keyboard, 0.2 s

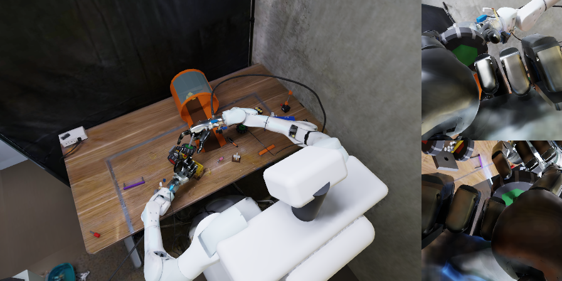R -101 1034 641, -41 36 -84, 91 14 -39, 89, tips 24 -108 247, 24 -217 246, 32 -137 143, 51 -142 133, 63 -143 118. L -104 1026 625, 34 -77 53, 66 60 45, 70, tips -50 127 237, -52 210 237, -17 148 143, 1 156 132, 19 160 122. Camera 1249, 0 83 55, 100 0 0

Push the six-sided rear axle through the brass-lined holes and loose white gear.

R> d5 r13 w5 z3 L> x43
